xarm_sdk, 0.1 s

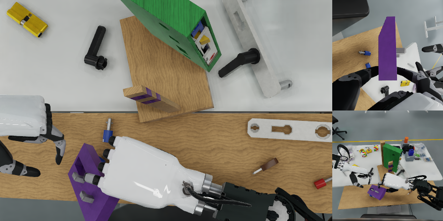R 233 60 244, -15 73 -67, 23 68 69, 18, tips -3 117 203, -4 156 208, -13 120 143, -34 125 144, -52 130 146. L 247 148 260, -69 -39 -60, 56 -82 -11, 31, tips 11 110 206, 12 161 211, 20 119 144, 41 125 145, 59 131 146. Camera 317 -162 859, 6 22 -97, 12 -97 -21
right.set_servo_cartesian([232.6, 60.0, 243.7, 134.0, -15.6, 176.7])
right.set_gripper_position(147)
right.move_thumb(-3.2, 116.6, 203.0)
right.move_index(-3.8, 155.5, 208.3)
right.move_middle(-12.8, 120.2, 143.4)
right.move_ring(-33.8, 124.5, 144.4)
right.move_little(-51.9, 130.4, 146.2)
left.set_servo_cartesian([247.1, 147.6, 259.7, -169.6, 52.3, 42.7])
left.set_gripper_position(248)
left.move_thumb(10.7, 109.5, 206.3)
left.move_index(12.3, 160.8, 211.4)
left.move_middle(20.2, 119.3, 143.9)
left.move_ring(40.6, 125.4, 144.9)
left.move_little(58.5, 130.7, 145.6)

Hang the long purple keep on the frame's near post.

right.set_servo_cartesian([230.2, 72.1, 249.5, 139.3, -9.4, 181.1])
right.set_gripper_position(0)
right.move_thumb(-3.2, 116.5, 203.1)
right.move_index(-3.8, 155.6, 208.4)
left.set_servo_cartesian([240.7, 148.1, 257.4, -169.4, 52.1, 41.9])
left.set_gripper_position(223)
left.move_middle(20.2, 119.3, 143.8)
